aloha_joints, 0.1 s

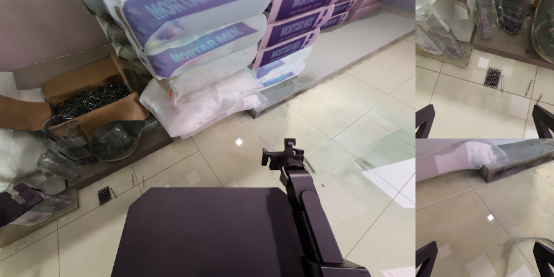R joints 20 8 -3 -109 -1 -1 31, 454 -267 263, 85 -8 -52, -2 -99 13, 99. L joints -34 -21 52 118 35 17 -72, 239 564 352, 37 41 -83, 74 -68 -1, 99. Torso joints 329. Base. Camera 220 23 770, 50 0 -87, 0 -100 0
[-0.595, -0.359, 0.904, 2.058, 0.606, 0.288, -1.259, 0.99, 0.340, 0.147, -0.048, -1.901, -0.022, -0.021, 0.549, 0.99, 0.329, 0.000, 0.000, 0.000]

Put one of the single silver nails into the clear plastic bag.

[-0.594, -0.359, 0.904, 2.058, 0.605, 0.288, -1.259, 0.99, 0.340, 0.147, -0.048, -1.901, -0.022, -0.021, 0.549, 0.99, 0.329, 0.010, -0.003, -0.013]
